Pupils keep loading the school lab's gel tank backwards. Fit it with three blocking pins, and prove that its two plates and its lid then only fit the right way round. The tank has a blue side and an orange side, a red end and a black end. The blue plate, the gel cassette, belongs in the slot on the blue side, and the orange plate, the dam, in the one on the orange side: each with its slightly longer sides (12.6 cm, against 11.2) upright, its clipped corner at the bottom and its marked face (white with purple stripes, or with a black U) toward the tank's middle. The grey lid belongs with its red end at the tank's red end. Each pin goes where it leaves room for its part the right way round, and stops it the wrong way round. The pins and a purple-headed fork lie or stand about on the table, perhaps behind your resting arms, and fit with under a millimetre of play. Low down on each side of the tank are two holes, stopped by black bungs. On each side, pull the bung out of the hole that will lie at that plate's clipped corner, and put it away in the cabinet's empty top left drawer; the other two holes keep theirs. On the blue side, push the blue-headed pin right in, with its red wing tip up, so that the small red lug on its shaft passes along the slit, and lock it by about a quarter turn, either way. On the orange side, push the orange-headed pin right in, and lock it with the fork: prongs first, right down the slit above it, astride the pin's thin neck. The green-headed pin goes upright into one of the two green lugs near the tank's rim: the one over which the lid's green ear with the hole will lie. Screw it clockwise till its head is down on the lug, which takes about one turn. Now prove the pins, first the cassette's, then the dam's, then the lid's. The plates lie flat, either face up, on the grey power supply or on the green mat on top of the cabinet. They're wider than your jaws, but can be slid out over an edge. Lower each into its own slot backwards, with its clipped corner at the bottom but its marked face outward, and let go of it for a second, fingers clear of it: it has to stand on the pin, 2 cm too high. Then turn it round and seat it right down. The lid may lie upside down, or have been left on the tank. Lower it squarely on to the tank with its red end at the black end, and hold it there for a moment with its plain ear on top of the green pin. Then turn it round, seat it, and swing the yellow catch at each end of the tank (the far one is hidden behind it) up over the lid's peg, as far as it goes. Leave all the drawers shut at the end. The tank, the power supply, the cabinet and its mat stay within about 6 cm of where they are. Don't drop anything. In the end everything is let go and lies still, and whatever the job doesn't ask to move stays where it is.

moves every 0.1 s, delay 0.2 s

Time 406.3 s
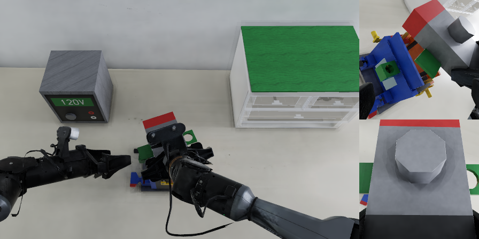C560 R495667321486582556596497529084 L465667318576549542564432464099

R494504503505515501490 L489507499491489492500
R497505503505511500490 L491506499492491493500
R498506503505508499490 L491506499493491494500
R499507503505507499490 L491507499493492495500
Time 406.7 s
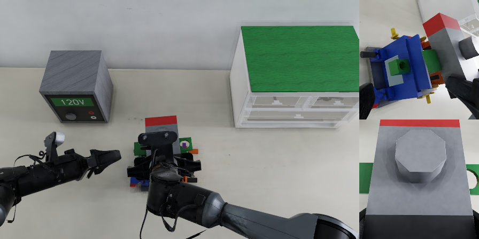C560 R491671320497579561600500505084 L459670319573547550561422485099

R499506503504506499490 L492507499494492495500
R501503503504504499490 L495505499496495497500
R501501503503502499490 L498504499498497498500
R502501503503501498490 L499503499
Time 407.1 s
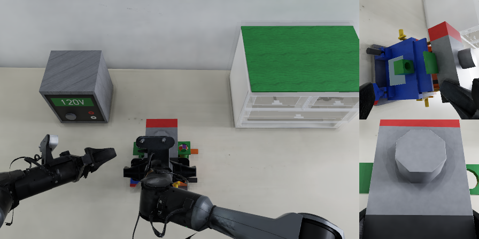C560 R489674320500578563600501499084 L457671320571547553558419494099

R502503503503500498490 L500503498
R502505503503500498490 L500503498
R503503503503499497490 L500503498
R503502503502498497490 L500502499
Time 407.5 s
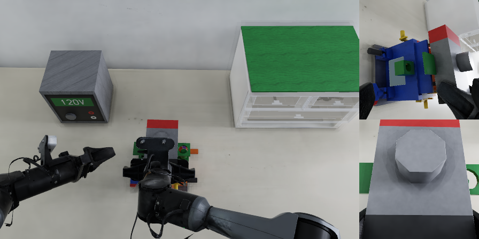C560 R489675320501578563600502495084 L456671320571546553557418496099

R503501503502498497490
R503500503503498497490
R503500502503498497490
R503500502502498497490
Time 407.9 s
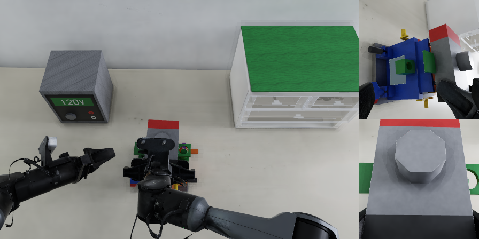C560 R489676320502578563600502495084 L456671319571547553557418497099

R502500502502499498490
hold
hold
hold
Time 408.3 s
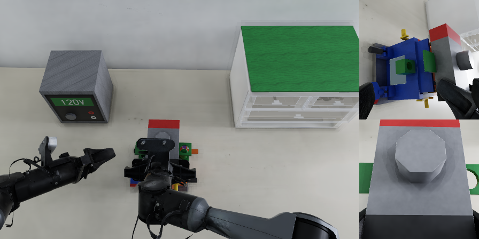C560 R490676321503576565600500496084 L456671319571547553557418497099

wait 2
R500502501
R501503502
R501504502
R501505502
